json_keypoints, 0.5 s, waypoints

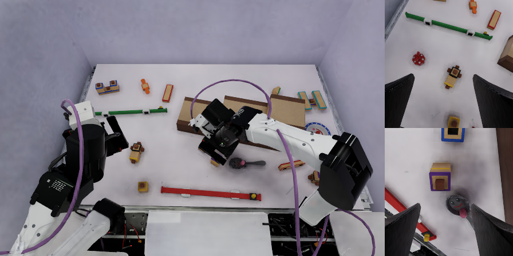R 225 -57 91, 17 24 -96, 83 -55 1, 70. L 211 303 248, 88 22 -41, 28 -95 9, 82. Camera -110 32 836, 51 2 -86, 1 -100 -2
{"right": {"points": [205.3, -84.9, 205.7, 187.6, -31.7, 90.4, 262.9, -81.5, 91.2]}, "left": {"points": [105.0, 276.1, 297.1, 225.6, 253.9, 252.7, 196.7, 351.5, 243.0]}}

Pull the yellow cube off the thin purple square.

{"right": {"points": [207.9, -67.4, 163.9, 190.1, -12.5, 49.5, 265.5, -61.7, 49.6]}, "left": {"points": [105.0, 276.1, 297.2, 225.7, 253.9, 252.9, 196.7, 351.4, 243.1]}}
